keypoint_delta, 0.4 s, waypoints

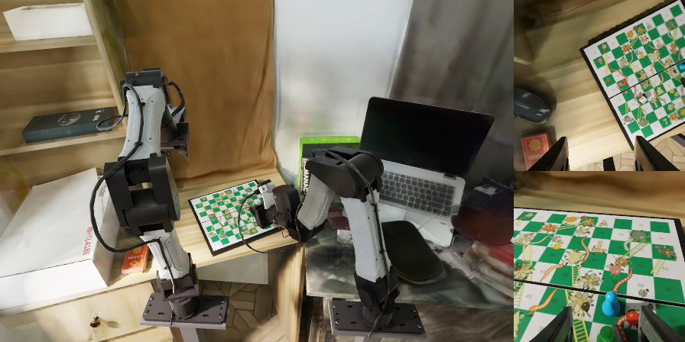R -20 665 748, -56 35 75, 80 0 59, 43. L -230 421 697, 2 91 42, 100 -1 -2, 43. Camera 714, -2 57 82, 100 3 0

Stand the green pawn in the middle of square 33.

R517408505498504495505504501 L500501499504499502496499503
